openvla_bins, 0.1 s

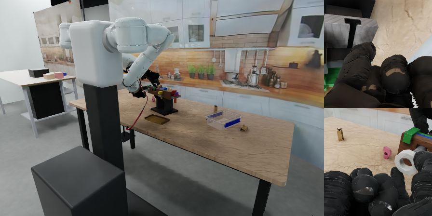R -122 -130 1318, 60 -38 70, 34 -67 -66, 27, tips -8 -129 193, -11 -169 192, 6 -121 124, 17 -127 123, 27 -118 106. L -42 -153 1380, 16 99 4, 98 -15 -15, 0, tips 14 133 187, -3 142 192, 3 115 136, 20 117 137, 34 114 113. Camera 485, 0 -94 -34

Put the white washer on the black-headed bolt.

129 128 128 128 128 128 0 128 128 128 128 128 128 128 128 128 128 128 128 128 128 128 128 128 128 128 128 128 0 128 128 128 128 128 128 128 128 128 128 128 128 128 128 128
